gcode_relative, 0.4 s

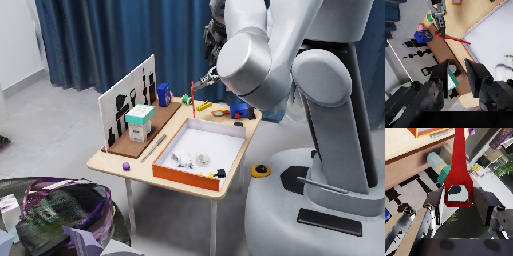R 404 -83 158, 61 71 -35, -38 65 66, 39. L 315 28 313, 37 -38 -85, -67 52 -53, 25. Camera -54 1102 756, 32 -80 -51, -93 -36 -1

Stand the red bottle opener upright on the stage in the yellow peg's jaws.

T1 G91 G1 X-2.1 Y2.2 Z2.9 A-1.1 B-2.4 C2.5 S0.0
T2 G91 G1 X0.0 Y0.0 Z0.0 A0.0 B0.0 C0.0 S23.6
